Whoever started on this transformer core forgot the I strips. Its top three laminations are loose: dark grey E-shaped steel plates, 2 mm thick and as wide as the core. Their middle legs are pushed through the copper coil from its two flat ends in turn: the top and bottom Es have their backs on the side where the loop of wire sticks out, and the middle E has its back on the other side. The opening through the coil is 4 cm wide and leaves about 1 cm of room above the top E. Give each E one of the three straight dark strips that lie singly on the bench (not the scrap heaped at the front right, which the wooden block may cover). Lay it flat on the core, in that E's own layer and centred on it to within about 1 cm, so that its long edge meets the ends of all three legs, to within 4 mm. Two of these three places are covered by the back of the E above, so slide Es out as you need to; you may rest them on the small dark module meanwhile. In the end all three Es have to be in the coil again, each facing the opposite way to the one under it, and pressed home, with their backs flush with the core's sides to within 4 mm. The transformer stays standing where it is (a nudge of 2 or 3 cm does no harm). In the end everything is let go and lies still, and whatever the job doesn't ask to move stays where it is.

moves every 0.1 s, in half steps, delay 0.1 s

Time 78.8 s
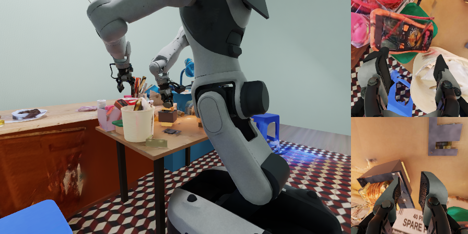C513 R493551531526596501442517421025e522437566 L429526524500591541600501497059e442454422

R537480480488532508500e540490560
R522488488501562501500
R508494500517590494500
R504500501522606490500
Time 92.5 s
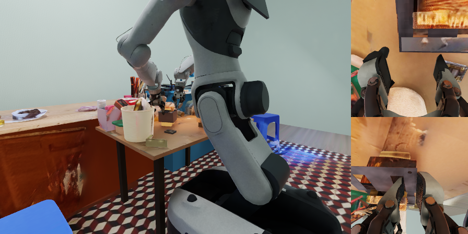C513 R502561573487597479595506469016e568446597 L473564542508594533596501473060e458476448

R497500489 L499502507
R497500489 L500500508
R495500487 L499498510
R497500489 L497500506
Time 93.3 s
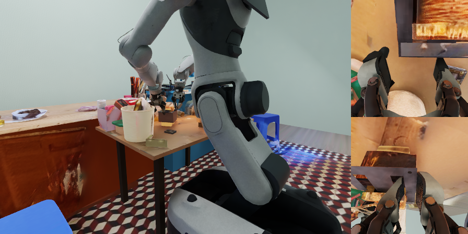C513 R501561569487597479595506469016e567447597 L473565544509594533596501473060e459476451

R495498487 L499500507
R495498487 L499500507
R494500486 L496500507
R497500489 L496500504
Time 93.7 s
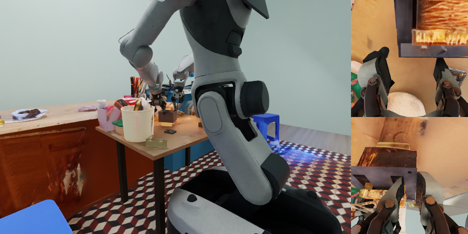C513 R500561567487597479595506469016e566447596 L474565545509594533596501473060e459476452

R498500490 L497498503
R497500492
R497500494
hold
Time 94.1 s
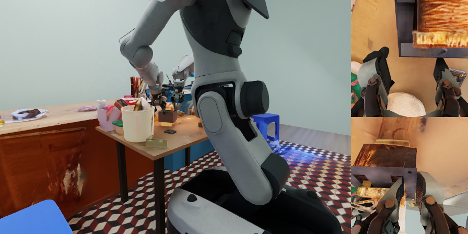C513 R499561565487597478595506469016e565447596 L474565546509594533596501473060e459476452

R499500499501500501514
R500500500501500501512
R500500500500498500509
hold
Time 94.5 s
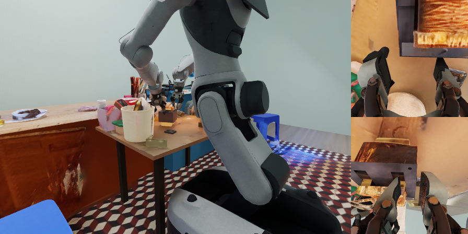C513 R499561565487597479595506469025e565447596 L474565546508594533596501473060e459476452

hold
hold
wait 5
R502492504
R503484506
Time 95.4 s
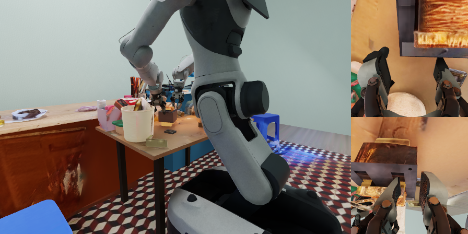C513 R499561565487597478595506469026e565447596 L474565546508594533596501473060e459476452

R510484531496504499500
R517488556490508499500
R512500576486514498473
R507508576483514495473
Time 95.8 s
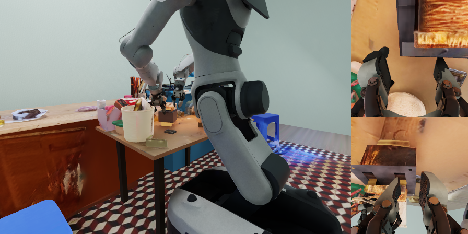C513 R501558569487596474595504468026e568445597 L474565546508594533596501473060e459476452

R503508551490510496486
R483518525493510502500
R471524506489508503500
R474526508490508505500
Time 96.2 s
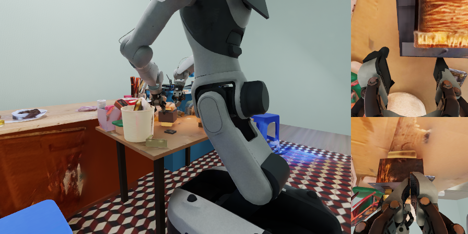C513 R499560580485593465592500460000e567447597 L474565546508594533596501473060e459476452

R483518506494506503500
R487516502496504502500
R484514499
R487514499496502502500e475506488
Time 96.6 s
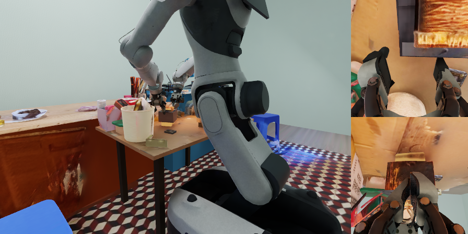C513 R496563581482591462590500457000e563451594 L474565546508594533596501473060e459476452

R490512499e477502490
R493512505
R490508502499500501500
R490510499
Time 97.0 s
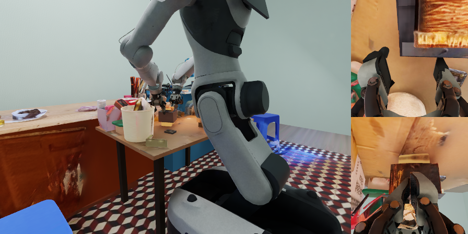C513 R493565581481590460590500456000e559452592 L474565546508594533596501473060e459476452

R494512500497502500500
R497508497
R501504499
hold
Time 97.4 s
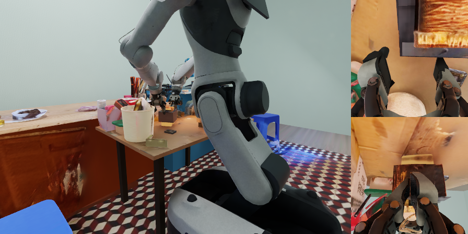C513 R492567581480589459589500455000e557454591 L474565546508594533596501473060e459476452

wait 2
R500502494497500500500 L501500501
R498502487496500502500 L500500503
R496502486494500503500 L502500504
R497502489
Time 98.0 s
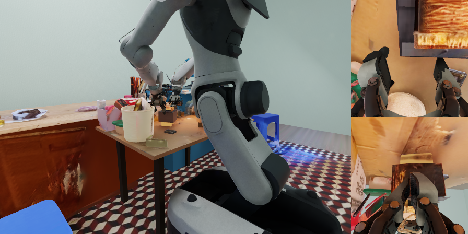C513 R492567580479588457589499455000e557454590 L474565546508594533596501473060e459476453

R497502492496500502500
R495502490493500505500 L501500501
R495502487492500506500
R497504492494500503500
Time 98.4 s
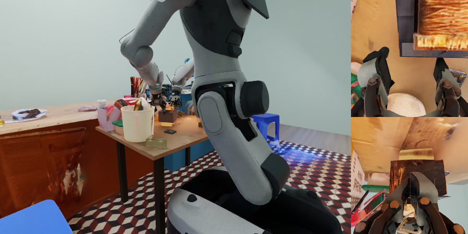C513 R491567578478586454590499455000e557455590 L474565546508594533596501473060e460476453

R497504492494500503500e485502492 L500500503
R497502489492500503500e485504489
R498504490492498503500
R497502494494500503500
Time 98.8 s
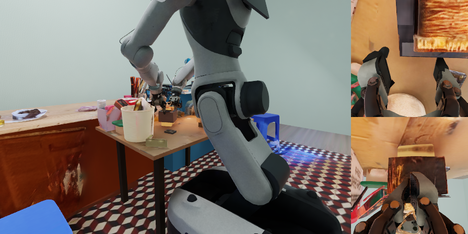C513 R490567576475582449589499455000e555456588 L474565547508594533596501473060e460476453

R500506492496500502500 L501500501
R498502490494500503500
R498504487494500503500 L500500503
R498504490496500502500 L500502503
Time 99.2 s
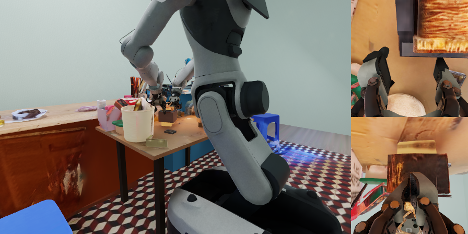C513 R489567574473579445590500455000e554458587 L474565547508594533596501473060e460476454

R498502493 L503500503
R500502494 L503500503
R500502494 L502500504
R500500494 L502500504
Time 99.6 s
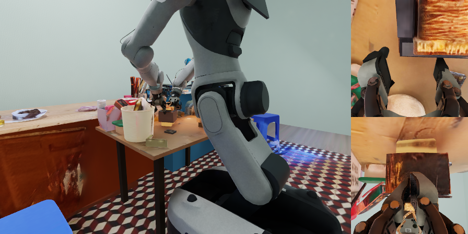C513 R489568573473578444590500455000e554459586 L474565548508594533596501473060e460476454

R498500493 L503500506
R498500493 L503500506
R498500496 L503500503
R497498494e490494499 L503498506
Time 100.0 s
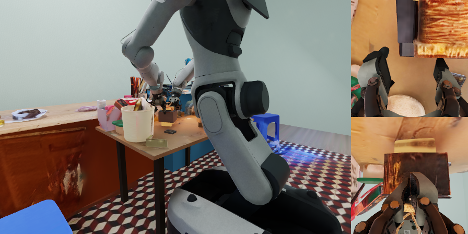C513 R489568572473578444590499456000e554459586 L474565548508594533596501473060e460476455

R497498492e490492499 L505498507
R498500490 L505498507
R497500489 L505498510
R497500489 L506496511
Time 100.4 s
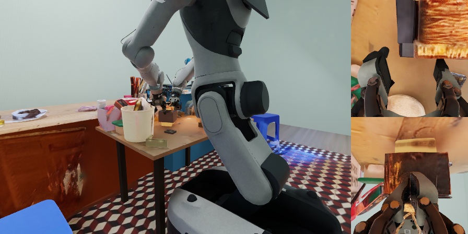C513 R489568572472579445589500455000e553458586 L474565548508594532596501473060e461476456

R496500486 L506496511
R500500500 L500500500500500500500
R500500500500500500500
hold
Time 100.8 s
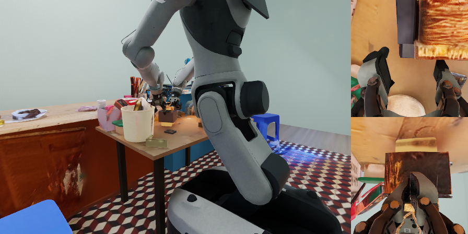C513 R489568572472579445589500455000e553458586 L474566548508595531596501473060e461476456

hold
hold
hold
L497494492
L493488481
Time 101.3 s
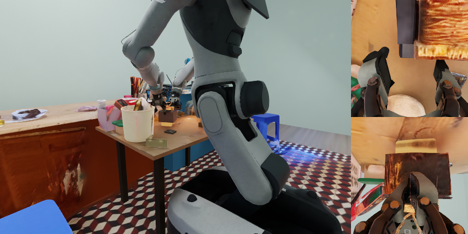C513 R489568572473579445589500455000e553457586 L474565548508595532596501473060e461476455

R508498521506500497500 L494486471
R515498543514498494500 L495486466500500500500
R515492552526498489500 L503484473504500498500
R514486545533498484500 L507482474
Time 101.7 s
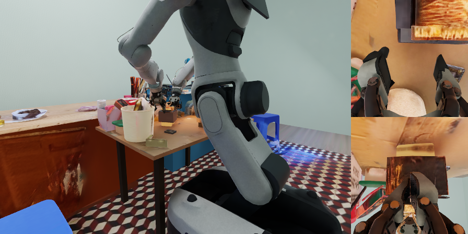C513 R491568576476584450590499456000e553455588 L474562544508594533596502472060e458475450

R506464527532492486540 L513480477506500497500
R500452521533488487540 L516480482508500497500
R495464514519492493540 L508492488
R496470504514492496530 L508494491
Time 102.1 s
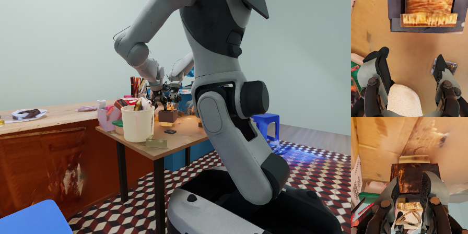C513 R492563581487594469592499460029e554446593 L476558541509592537596501473060e457475444

R503472506517490494517 L508490491503500500500
R497468500515490495507 L508490491504500498500
R497474503515492495500 L505494491
R497484500508496497500 L503498494
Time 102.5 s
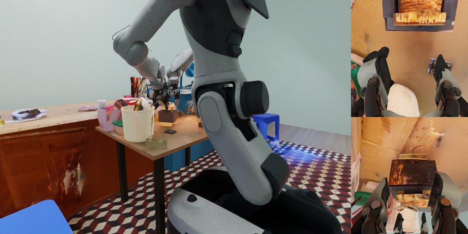C513 R492557581493598479594500466058e553439594 L478555539510591539596501472060e456475441

R497478497511494497500 L510492492504500498500
R498470496518490495500 L515486489507500498500
R494476495510492498500 L511492491
R494492500 L503500494
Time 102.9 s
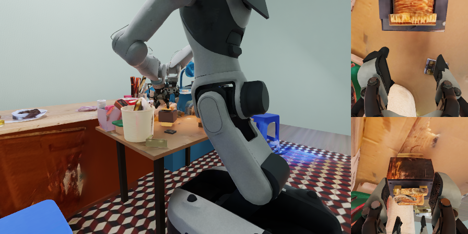C513 R492552579497599487596499471058e552435594 L481553538511590542596501472060e456474438

R499500507 L497502497
R499500507 L497502497
R500500506 L497502497
R500500506 L497502497
R500500506 L497502497
R500500506
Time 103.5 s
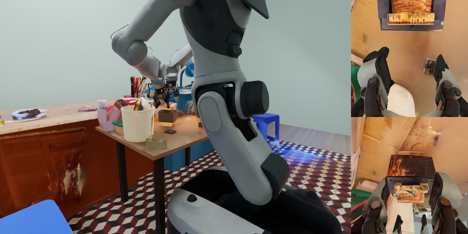C513 R492552579497599487596499472058e551435594 L481553538511590543596501472060e456474437

R500500506
R500500506
R499500504
hold
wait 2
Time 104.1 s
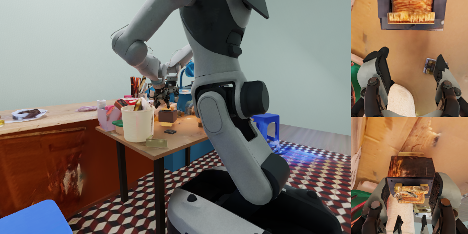C513 R492552580497599487596499471058e551435594 L481553538511590542596501472060e456474437

hold
hold
hold
hold
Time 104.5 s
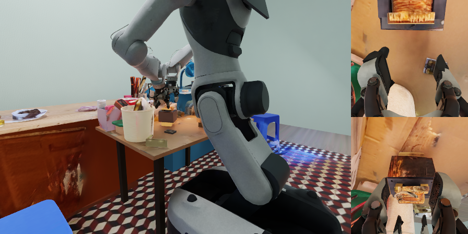C513 R492552580497599488596499471058e551435594 L481553538511590542596501472060e456474437

hold
hold
hold
hold
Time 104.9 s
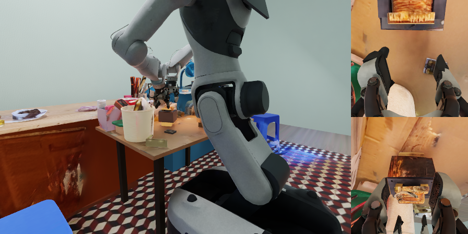C513 R492552580497599488596499471058e551435594 L481553538511590543596501472060e456474437

hold
hold
hold
hold
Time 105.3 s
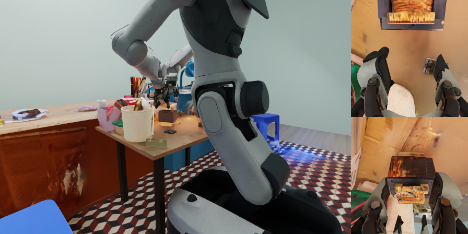C513 R492552580497599488596499471058e551435594 L481553538511590543596501472060e456474437

done
